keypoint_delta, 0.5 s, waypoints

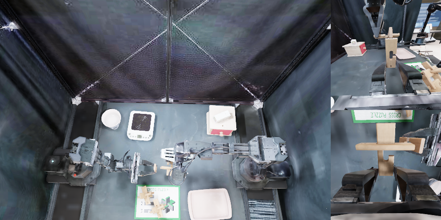R 32 1060 238, -27 96 -2, -96 -27 6, 28. L -50 1135 202, 100 -4 -9, -9 -1 -100, 28. Camera 1257, 0 90 43, 100 -1 0

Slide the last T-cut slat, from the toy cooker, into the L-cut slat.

R500500500473492501526508498 L518451496502494526497493470
